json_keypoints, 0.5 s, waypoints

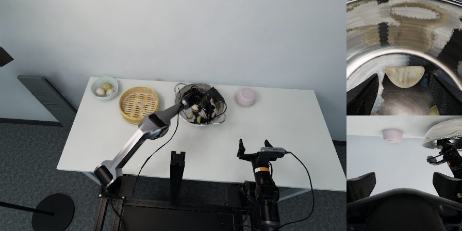R 186 -297 187, 97 1 -25, -3 100 -4, 99. L 476 -128 27, 39 -36 -85, -79 -60 -11, 66. Camera -188 26 981, 52 3 -86, 8 -100 1
{"right": {"points": [70.0, -298.3, 217.2, 187.7, -356.0, 189.5, 184.5, -237.0, 184.3]}, "left": {"points": [429.1, -85.2, 128.9, 441.6, -153.6, 22.1, 509.8, -102.1, 31.6]}}

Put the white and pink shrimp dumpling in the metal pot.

{"right": {"points": [70.0, -298.4, 217.3, 187.7, -356.1, 189.8, 184.6, -237.1, 184.4]}, "left": {"points": [416.6, -68.9, 185.0, 433.5, -139.5, 80.4, 499.2, -85.7, 89.5]}}
